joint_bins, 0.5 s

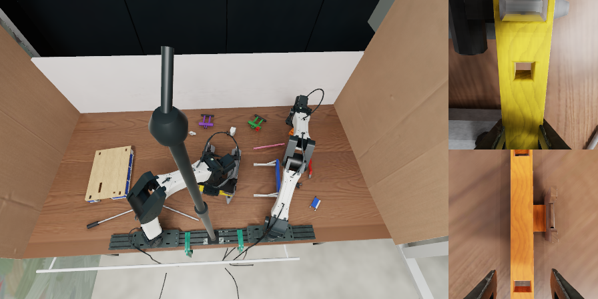R joints -19 141 125 -45 11 20, 547 -476 84, 38 -33 -86, -67 -74 -1, 40. L joints -54 101 74 -63 0 48, 189 -6 95, 1 1 -100, -98 21 -1, 24. Camera -149 -35 1010, 51 -3 -86, -5 -100 0

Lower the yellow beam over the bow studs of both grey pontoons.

124 159 150 137 125 123 105 128 121 131 123 127 129 108
